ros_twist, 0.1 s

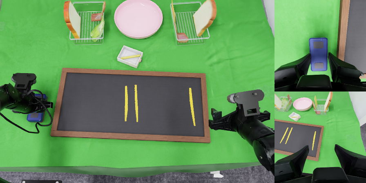R 246 -269 177, 66 9 -74, 15 -99 1, 79. L 311 361 28, 21 -2 -98, -5 -100 1, 51. Camera 13 6 871, 39 -1 -92, -1 -100 1

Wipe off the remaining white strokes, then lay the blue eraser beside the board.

right_twist: {linear: {x: 0.004, y: 0.000, z: -0.005}, angular: {x: -0.01, y: 0.03, z: -0.02}}
right_gripper: {position: 0.080}
left_twist: {linear: {x: 0.000, y: 0.000, z: 0.000}, angular: {x: 0.01, y: 0.04, z: -0.04}}
left_gripper: {position: 0.072}
